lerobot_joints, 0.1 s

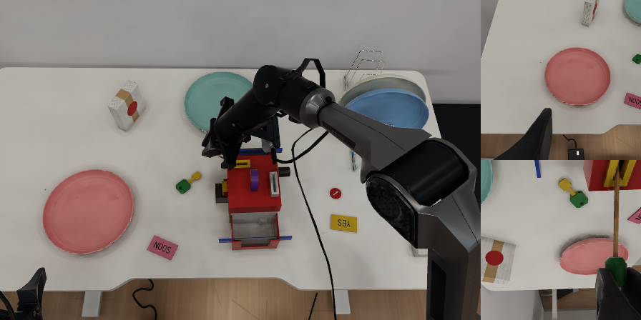R joints 33 122 -94 34 53 103, 350 45 194, -4 54 -84, -100 -2 3, 14. L joints 1 -1 -29 2 73 0, 86 316 309, 75 3 -66, 2 -100 -2, 100. Camera -2 1 854, 44 -2 -90, -1 -100 2
{"right_j1.pos": 32.9, "right_j2.pos": 122.2, "right_j3.pos": -94.0, "right_j4.pos": 34.4, "right_j5.pos": 52.8, "right_j6.pos": 103.5, "right_grip.pos": 14, "left_j1.pos": 0.8, "left_j2.pos": -0.7, "left_j3.pos": -29.5, "left_j4.pos": 2.2, "left_j5.pos": 73.4, "left_j6.pos": 0.1, "left_grip.pos": 100}

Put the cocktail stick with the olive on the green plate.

{"right_j1.pos": 33.0, "right_j2.pos": 121.3, "right_j3.pos": -93.9, "right_j4.pos": 34.5, "right_j5.pos": 53.0, "right_j6.pos": 103.7, "right_grip.pos": 7, "left_j1.pos": 0.8, "left_j2.pos": -0.7, "left_j3.pos": -29.5, "left_j4.pos": 2.2, "left_j5.pos": 73.4, "left_j6.pos": 0.1, "left_grip.pos": 100}
